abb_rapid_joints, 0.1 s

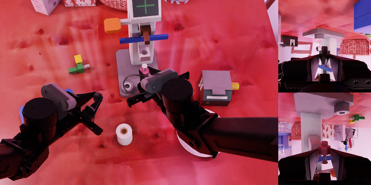R joints 40 105 45 44 13 4, 390 -9 120, 84 46 -27, -48 88 0, 24. L joints -25 87 19 47 13 4, 327 119 87, 74 -57 -34, 61 79 0, 24. Camera 0 0 711, 48 1 -88, 2 -100 0
T_ROB_R: MoveAbsJ [40.3,105.1,44.9,44.1,12.9,3.6], vmax, fine, tool0;
T_ROB_R: g_MoveTo 23.7;
T_ROB_L: MoveAbsJ [-24.6,86.9,19.3,47.0,12.6,4.5], vmax, fine, tool0;
T_ROB_L: g_MoveTo 23.8;

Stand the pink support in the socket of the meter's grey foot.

T_ROB_R: MoveAbsJ [36.6,108.3,42.2,50.2,-1.6,-1.0], vmax, fine, tool0;
T_ROB_R: g_MoveTo 0.0;
T_ROB_L: g_MoveTo 0.0;
